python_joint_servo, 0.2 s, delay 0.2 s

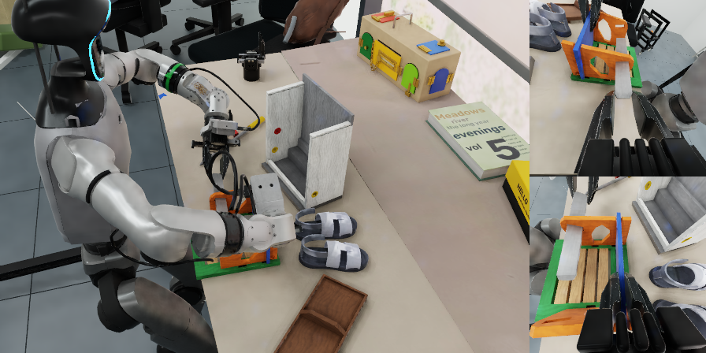R joints -71 -69 87 19 54 -9 59, 291 -118 65, -1 74 -68, 100 1 0, 6. L joints -46 61 -55 -6 -54 18 -55, 223 37 66, -13 -87 -48, -96 0 27, 22. Camera 159 -756 767, 16 73 -67, 98 -21 0
right.servo_j([-1.246, -1.203, 1.525, 0.324, 0.942, -0.166, 1.027])
right.gripper.move(0.006)
left.servo_j([-0.797, 1.070, -0.967, -0.107, -0.947, 0.319, -0.951])
left.gripper.move(0.022)

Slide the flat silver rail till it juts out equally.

right.servo_j([-1.241, -1.192, 1.527, 0.323, 0.949, -0.164, 1.032])
right.gripper.move(0.000)
left.servo_j([-0.818, 1.031, -0.983, -0.128, -0.950, 0.376, -0.899])
left.gripper.move(0.000)
